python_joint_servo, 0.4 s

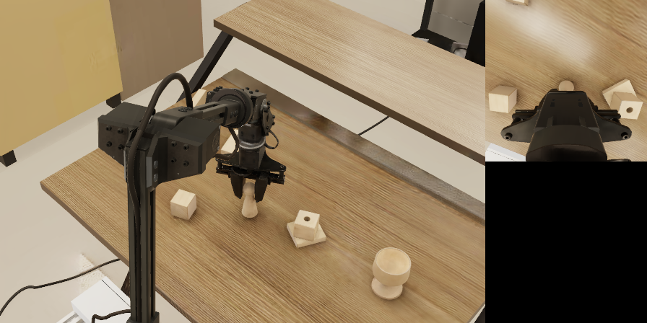R joints 22 13 16 2 60 -8, 303 121 55, 1 1 -100, 48 -87 0, 19. Camera -196 -328 722, 54 50 -67, 68 -73 0
arm.servo_j([0.388, 0.222, 0.280, 0.028, 1.044, -0.145])
arm.gripper.move(0.019)

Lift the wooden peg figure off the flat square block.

arm.servo_j([0.391, 0.230, 0.293, 0.037, 1.032, -0.143])
arm.gripper.move(0.009)
